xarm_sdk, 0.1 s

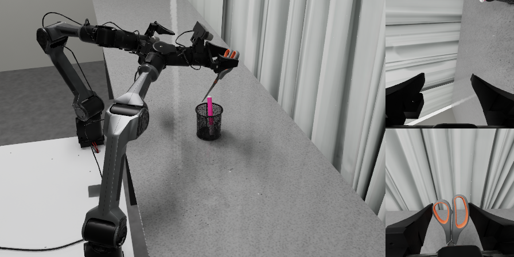R 435 60 289, 99 2 -17, 2 -100 -1, 76. L 281 272 254, 91 25 -33, -35 5 -94, 99. Camera 26 -1061 808, 21 81 -55, 97 -26 0
right.set_servo_cartesian([435.0, 59.9, 289.1, -176.3, -80.5, -2.5])
right.set_gripper_position(648)
left.set_servo_cartesian([281.5, 271.5, 254.3, -109.3, 7.4, -77.2])
left.set_gripper_position(846)

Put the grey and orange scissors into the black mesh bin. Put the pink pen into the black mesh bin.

right.set_servo_cartesian([434.8, 68.0, 315.0, -187.5, -85.9, 10.5])
right.set_gripper_position(300)
left.set_servo_cartesian([278.2, 248.5, 238.5, -115.2, -1.3, -81.1])
left.set_gripper_position(850)
